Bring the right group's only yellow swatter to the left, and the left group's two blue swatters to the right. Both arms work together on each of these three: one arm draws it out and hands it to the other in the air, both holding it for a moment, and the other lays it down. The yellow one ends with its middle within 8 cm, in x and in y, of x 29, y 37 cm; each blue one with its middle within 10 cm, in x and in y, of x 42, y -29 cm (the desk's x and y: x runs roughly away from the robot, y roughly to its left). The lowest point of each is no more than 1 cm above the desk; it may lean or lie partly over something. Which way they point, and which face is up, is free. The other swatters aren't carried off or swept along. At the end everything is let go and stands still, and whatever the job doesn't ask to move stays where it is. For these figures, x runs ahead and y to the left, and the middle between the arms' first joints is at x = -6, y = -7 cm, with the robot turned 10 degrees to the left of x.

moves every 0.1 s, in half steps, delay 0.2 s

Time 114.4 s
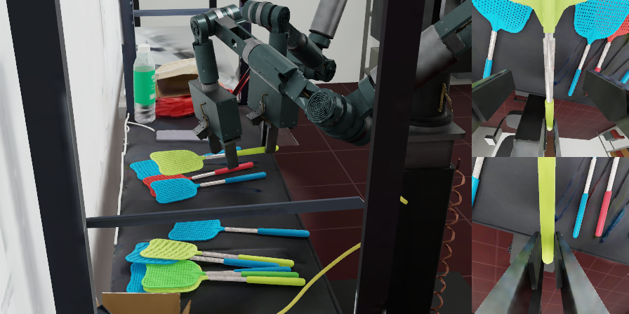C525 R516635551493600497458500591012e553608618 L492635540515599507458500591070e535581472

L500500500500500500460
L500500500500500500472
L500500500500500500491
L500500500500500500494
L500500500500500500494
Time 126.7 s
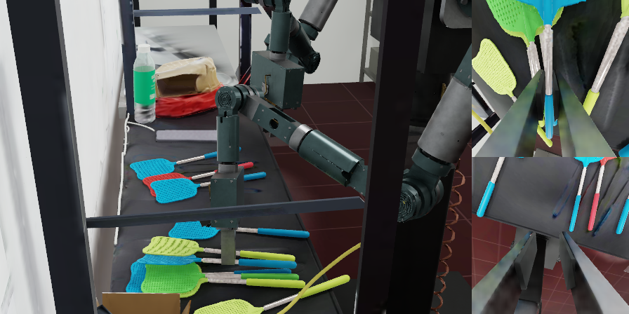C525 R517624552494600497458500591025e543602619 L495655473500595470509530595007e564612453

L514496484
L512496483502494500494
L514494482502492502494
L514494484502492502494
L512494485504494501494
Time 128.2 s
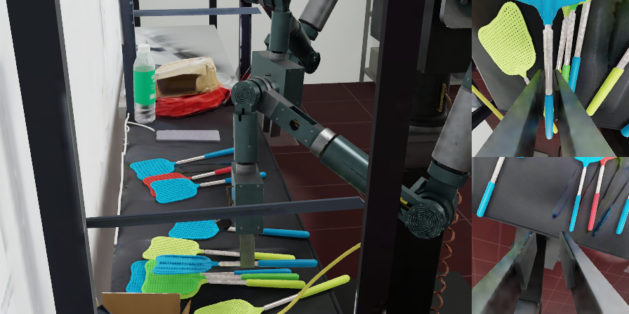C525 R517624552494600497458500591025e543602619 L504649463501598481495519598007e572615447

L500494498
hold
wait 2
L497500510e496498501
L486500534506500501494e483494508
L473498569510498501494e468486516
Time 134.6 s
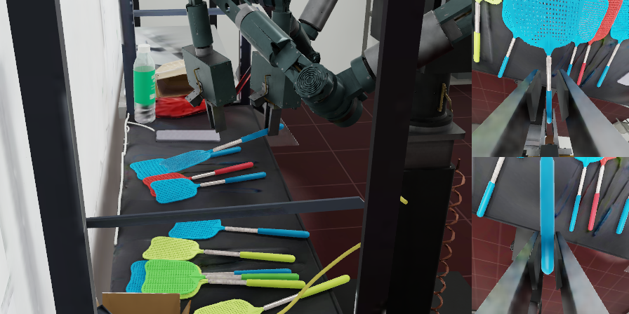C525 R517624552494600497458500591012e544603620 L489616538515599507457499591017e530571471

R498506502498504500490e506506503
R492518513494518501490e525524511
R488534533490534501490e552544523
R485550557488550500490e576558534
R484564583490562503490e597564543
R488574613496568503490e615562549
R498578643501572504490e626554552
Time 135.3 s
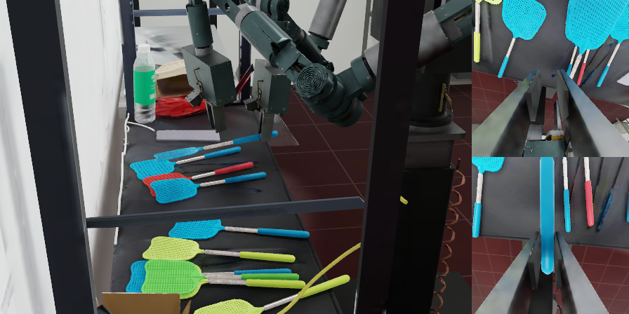C525 R513634563488599491493508599012e557613628 L489616538515599507458499591017e530571471

R510574662507572507490e630542553
R521562668513566510490e625528550
R531546655517554508490e607516544
R515528649523540511490e651502469
R508516610517526508490e729514360
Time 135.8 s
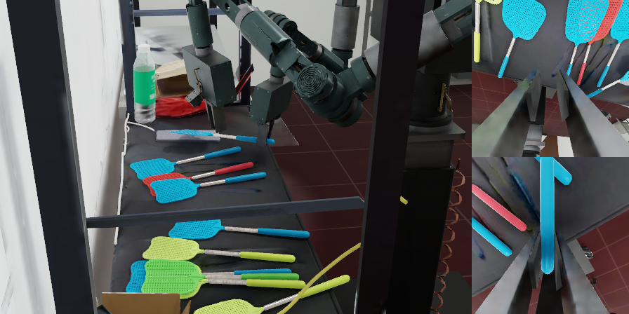C525 R515650597482598504548506588012e573622648 L489616538515599507458499591017e530571471

R495504554509508505490e807550259
R499500510e846582203
Re857592192
Re860592191
Re860592191
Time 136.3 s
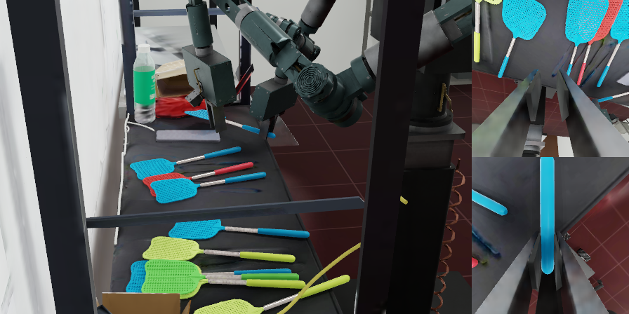C525 R517653614479597516561500580012e551612680 L489616538515599507458499591017e530571471

R498512500
R498524500
R500520500
R502518500e491492511
R500520500e486488512
R498510504
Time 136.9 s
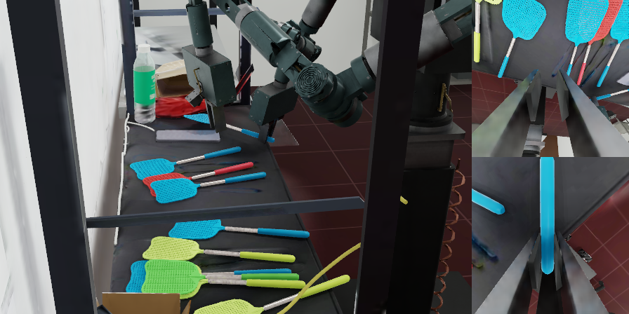C525 R518657613479597515560501580012e552612681 L489616538515599507458499591017e530571471

R500506502
R500506500
R500504500500500500514e489492505
R500502500500500500514e487492504
R498500502500500500505
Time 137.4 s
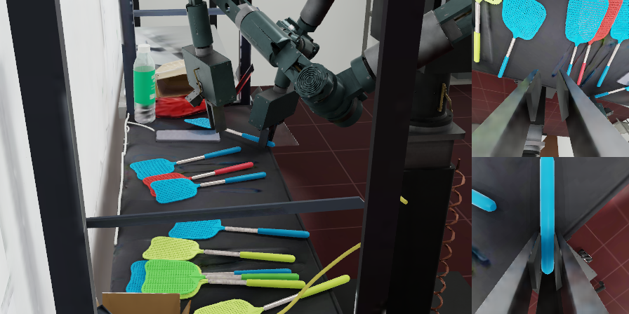C525 R517659614479597515560501580015e550611682 L489616538515599507458499591017e530571471

hold
hold
hold
R500490500
R500482500
R500476498
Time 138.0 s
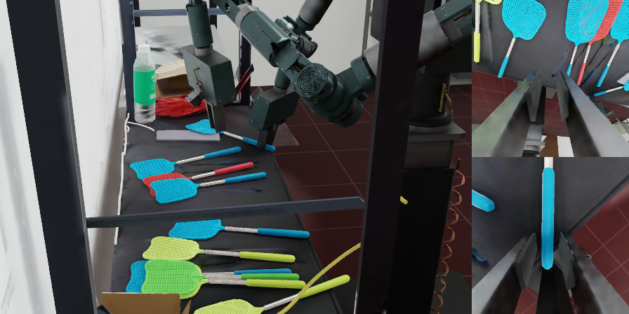C525 R517659614479597515560500580025e549610683 L489616538515599507458499591017e530571471

R500472498e474484499
R498480498e471482502
R496480499
R500474502
R500480500
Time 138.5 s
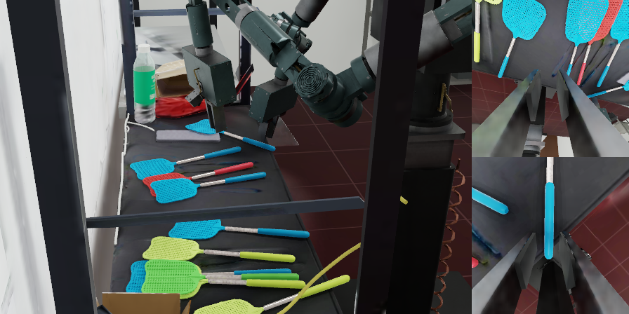C525 R517653614479597515560500580025e544608683 L489616538515599507458499591017e530571471

R498492498e484488502
Re488490502
hold
hold
hold
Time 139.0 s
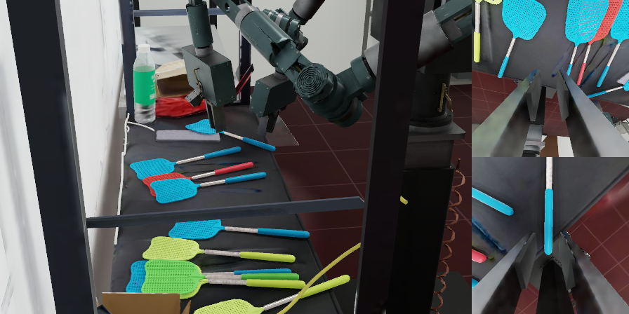C525 R517650614479597515560501580025e542606683 L489616538515599507458499591017e531572471

L498502498e502504500
L495508493504506502500e506514497
L490514487507512505500e513530492
L487524476507514505500e519544490
L482532464509516507500e528554487
L482538451509518509500e534564484
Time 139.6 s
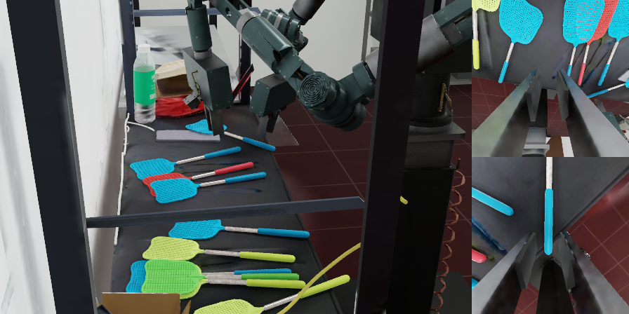C525 R517650614479597515560501580025e542606683 L488618537513599510464495593017e533576470

L482546437507518511500e542570483
L485552426507518511500e550572484
L491556412503516510500e557574483
L497562399499514510500e563570484
L506564388497514508500e567568484
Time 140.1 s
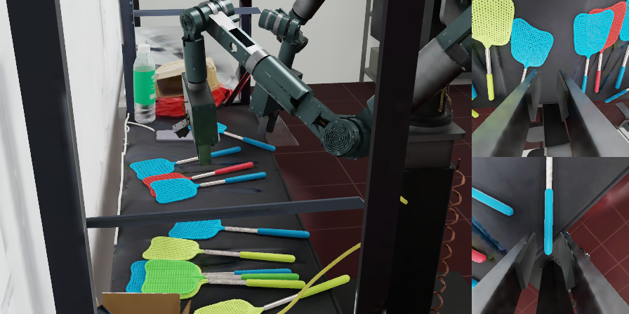C525 R517650614479597515560501580025e542606683 L482631518503599514484487598017e545594466

L517564381493512505500e568562486
L527562382489508505500e568556486
L534556387490506503500e564548488
L537548396490506499500e558538491
L537540414490504497500e547530494
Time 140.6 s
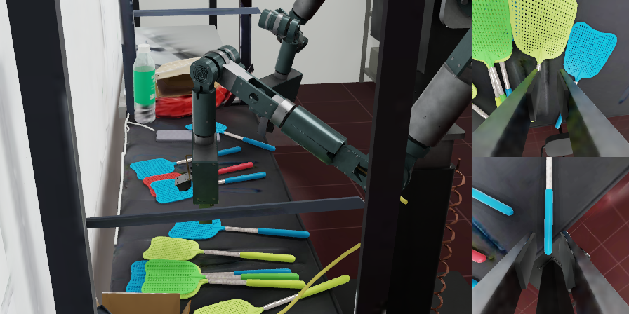C525 R517650614479597515560501580025e542606683 L486646487498600506495494600017e560609463

L530530437492502499500e537522495
L519516462e523512497
L508506485e508504499
hold
hold
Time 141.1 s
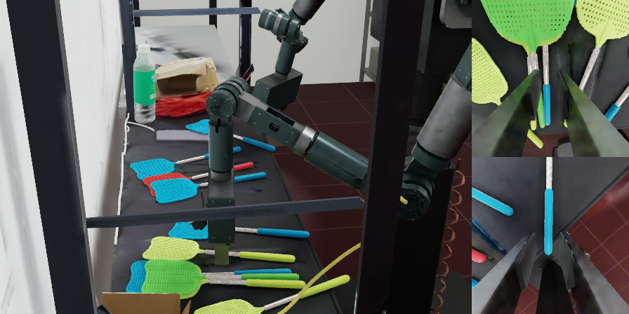C525 R517650614479597515560501580025e542606683 L492653472499600501497499600017e570615461

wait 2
L501512506510502497500e504502499
L502528514534502498500e515506496
L500528512538500501500e521510497
L502514502518498500500e512506500
hold
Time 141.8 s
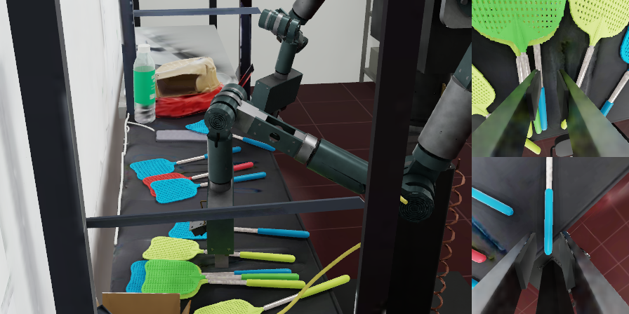C525 R517650614479597515560501580025e542606683 L492656474500599516499484599017e571616461

hold
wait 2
L498504500
L498506500
L499506496496500501500
L501508492492500501500e504502470
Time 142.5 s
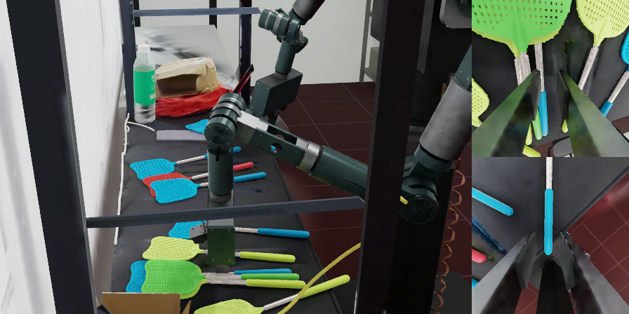C525 R517650614479597515560501580025e542606683 L492657474500598520498480598017e572616460

L501510494486502500500e500500468
L501510490478502499500
L500510500476500499500
L499510504478500501500
L499506504488500500483e497498492
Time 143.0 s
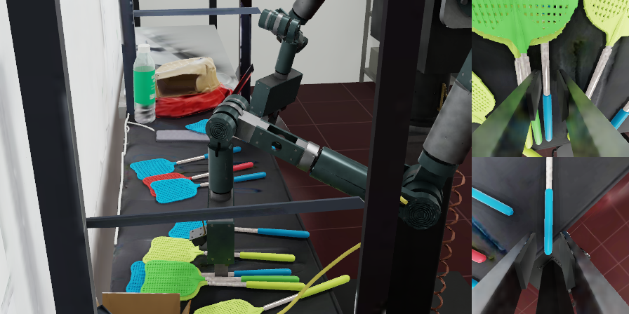C525 R517650614479597515560501580025e542606683 L492660472499600505498495600017e572616456

L502502502496500499483e498498488
L500500498500502500494
L500500498500500500494
L500500498500500500494
L500496500514494500494
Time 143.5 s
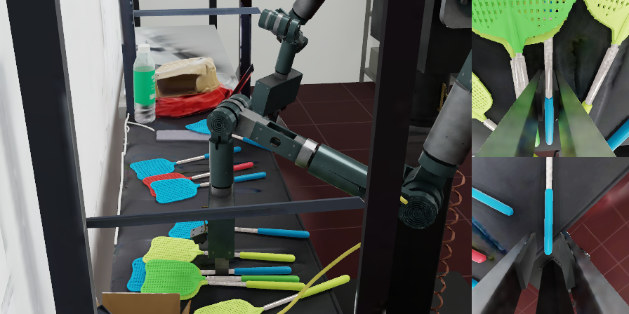C525 R517650614479597515560501580025e542606683 L492661473499600500499500600007e571616456

L500492500528486502494
L500488498532486502494
L504486497532490502494
L507486495532494504494
L507486495532498504494e517504476
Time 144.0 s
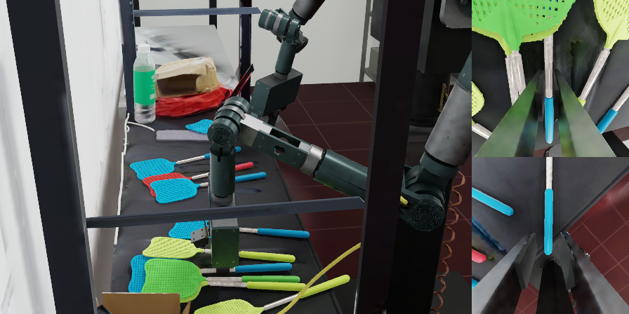C525 R517650614479597515560501580025e542606683 L493659473498597522491477597007e574617455

L515492496518500502494e517506476
L525498493
L518502500
L515502508496504499494
L520502515494508497494
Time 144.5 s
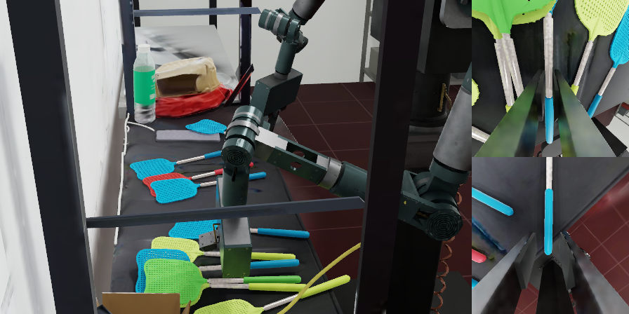C525 R517650614479597515560501580025e542606683 L497657472496593536491464593007e579619452

L520500515494508497495
L518500514494508499495
L520502517494508499495
L520502515494506499494
L520500515496508499494
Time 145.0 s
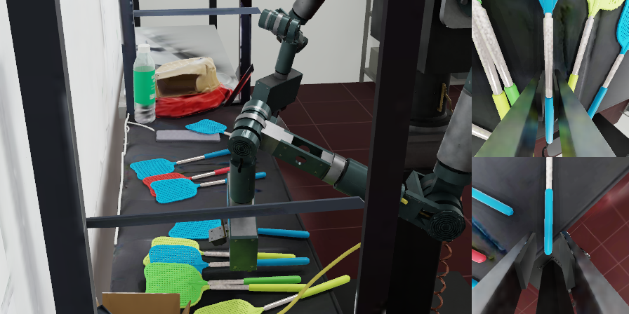C525 R517650614479597515560501580025e542606683 L502657476499595530497470595007e581620453

L522500515496510499494
L517500512496508499494
L519500512498508498495
L523500513498508498494e507502491
L519500512496506499494e505502491
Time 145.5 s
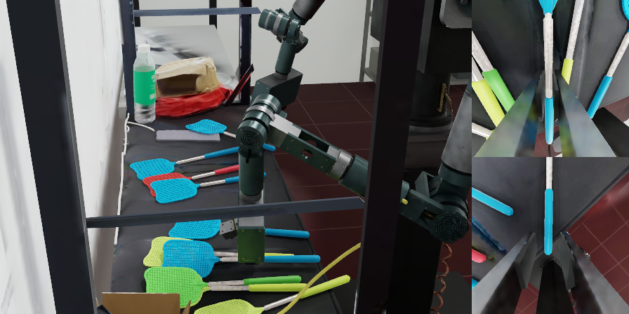C525 R517650614479597515560501580025e542606683 L506657479502596527503473596007e583621454

L519498510496506499495
L523496513
L515498508500504500495
L515498510498504498494
L519496510
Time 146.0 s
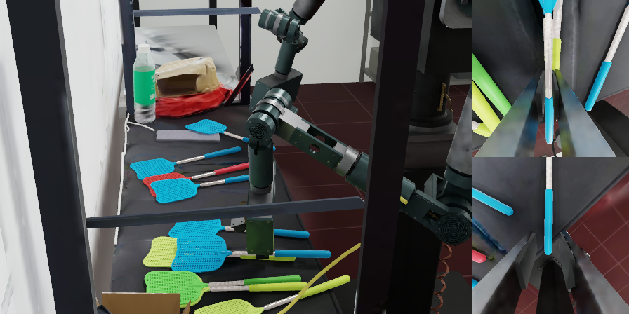C525 R517650614479597515560501580025e542606683 L512657483504597525508475596007e585622454

L515496510500502500495
L513494508496504501494
L513488506492504503495
L511484507492502503495
L511484507492502503495
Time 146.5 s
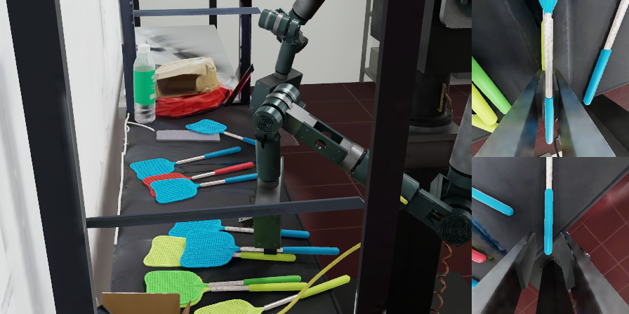C525 R517650614479597515560501580025e542606683 L515655485505598520511479597007e586622454

L505480507489502505494
L499476508487502504495
L497482506492500503495
L497480506492500503495
L497474506487500504495
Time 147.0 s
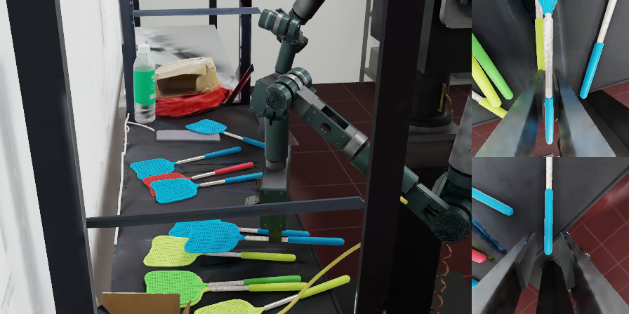C525 R517650614479597515560501580025e542606683 L517650487502599511512489599007e584622455

L495480505492502503495
L498492502
hold
hold
hold
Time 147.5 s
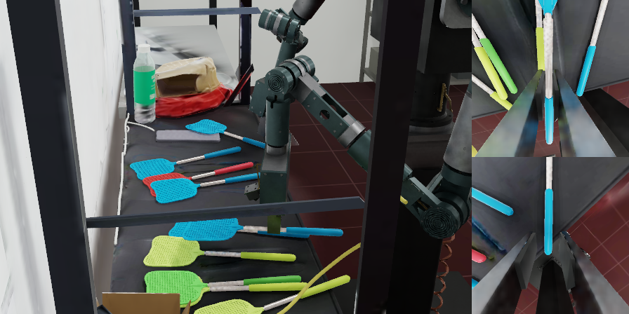C525 R517650614479597515560501580025e542606682 L516647487500600505513495599007e582621456

R500500498e501502496
R498498488500494500500e500506486
R495496473500488498500e499510474
R495494461501482496500e501514462
R494492451501476496500e502516452
R493488441501472496500e505518442
R496484433499470494500e506518434
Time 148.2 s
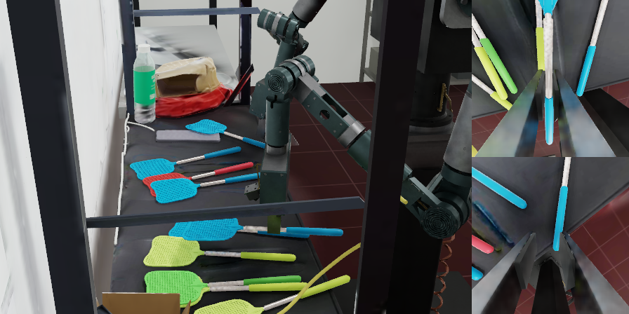C525 R516649608479597513551499586025e542608676 L516647487500600505513495599007e582621456

R499482427499466494500e509518427
R499480425499464494500e512516421
R504476422499462492500e513512417
R506474422499462492500e513508415
R510470421499460492500e517504413
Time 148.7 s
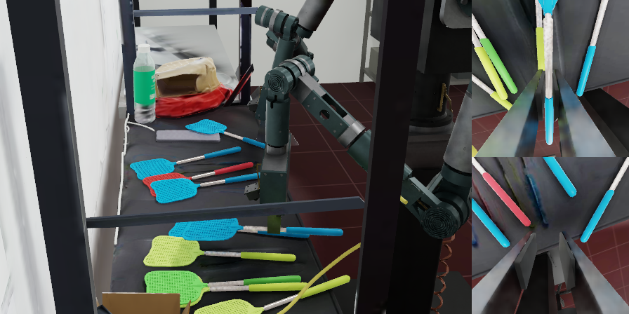C525 R515644588481598507517497598025e545612656 L516647487500600505513495599007e582621456

R512470425499460492500e519500416
R515470427497462490500e520496420
R516470434497466490500e520494424
R516470439497468492500e519490430
R517470448497470494500e518490438
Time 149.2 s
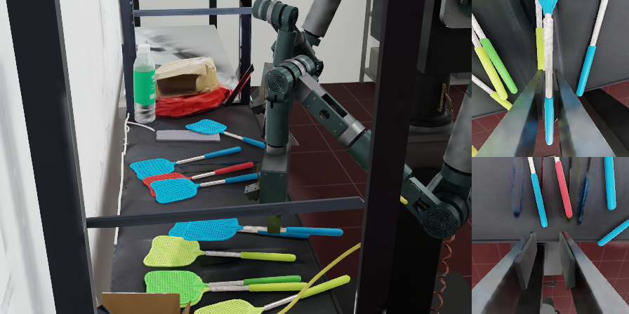C525 R517637571487599501484497599025e548613637 L516647487500600505513495599007e582621456

R516474456499474494500e517488448
R515480464499478494500e513490457
R511484473499484496500e510492469
R506490485498492498500e506496483
R503496494e503498494
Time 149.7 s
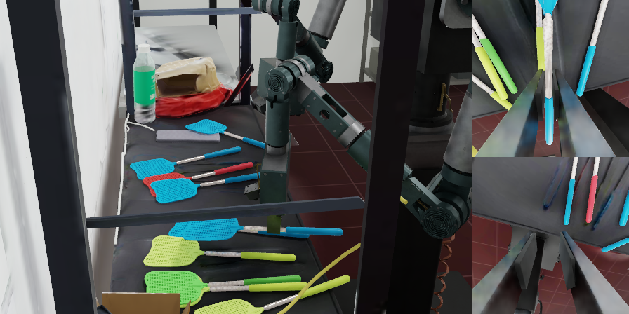C525 R521630559492600497460500592025e552610624 L516647487500600505513495599007e581621456

hold
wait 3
L497500510e496498501
L486500532502498500495e481494506
L472498563506496499495e462486511
L462494590508494497495e442476515
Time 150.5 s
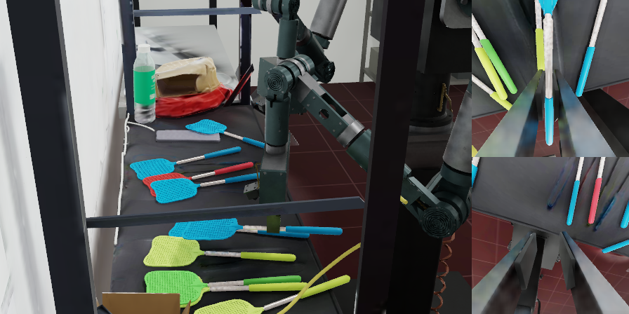C525 R521630558493600496458500591025e553610622 L515647490500600506512494599007e578619457

L460490610507490495495e427466519
L461488620507488493495e418456524
L466486623505486491495e414446527
L473486618500480488495e414438529
L478488608495476489495e416430530
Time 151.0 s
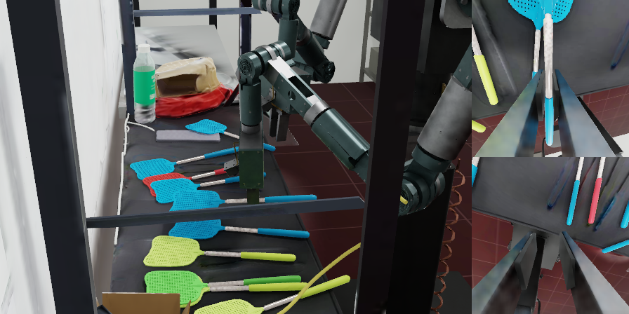C525 R521630558493600496458500591025e553610622 L506645520506599514500486599007e562610462

L482490593493474489495e422426528
L485492575491472489495e432426530
L483492558489470491495e440428529
L484492544489470493495e450432526
L484494530491474495495e463442522
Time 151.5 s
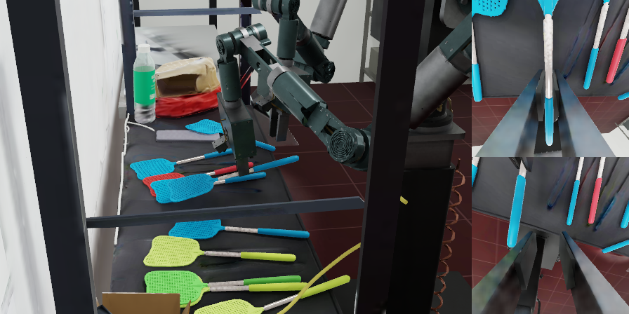C525 R521630558493600496458500591025e553610622 L502643543514598511473494596007e543593469

L486496518492480497495e474456517
L491498509494488499495e485474510
L496498503e493488505
hold
hold
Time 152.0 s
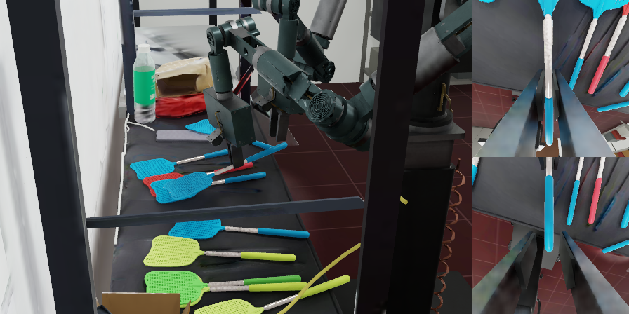C525 R521630558493600496458500591025e553610622 L499642548515599507458500591007e536582473

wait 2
L502480500e496494499
L506446499e490484497
L506438499e490482497
L500468500e494490497
L498494500
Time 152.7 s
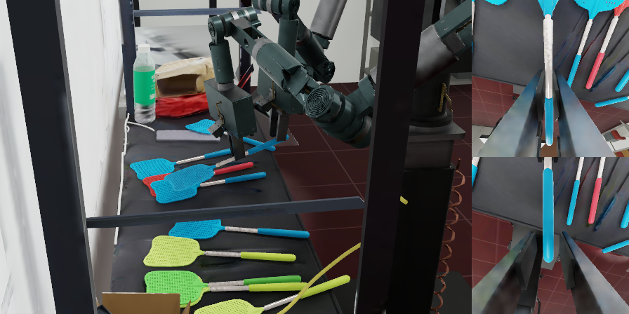C525 R521630558493600496458500591025e553610622 L500636548515599507458500591007e535581473

hold
hold
hold
R500500500500500500475
R500500500500500500475
R500500500500500500489
